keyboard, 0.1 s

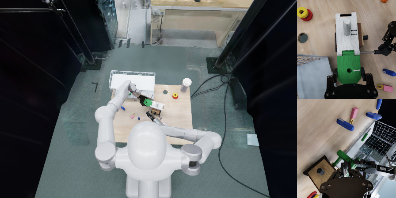R -8 1309 396, -43 62 66, -67 -71 23, 11. L -33 1306 512, 48 86 -15, -31 0 -95, 62. Camera 1415, -1 92 38, 100 1 0

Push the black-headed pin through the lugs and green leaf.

R> f1 w2 x11 L> x41
